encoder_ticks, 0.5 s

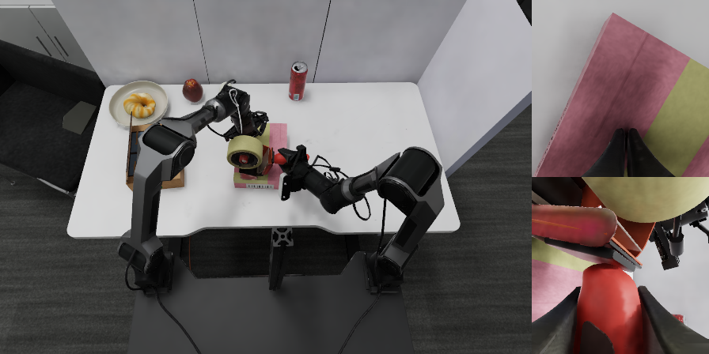R joints 49 101 -24 13 -54 -78, 290 -41 130, 75 58 -33, 44 -5 90, 33. L joints -33 124 -95 -3 54 -54, 396 57 73, 11 -15 -98, 42 -89 18, 0. Camera -187 14 934, 46 -1 -89, 0 -100 1
2606,3198,1772,2193,1429,1164,33,1672,3454,972,2018,2664,1431,0

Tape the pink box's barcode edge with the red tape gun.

2394,3137,1902,1941,1376,1227,0,1670,3467,975,2020,2662,1428,0
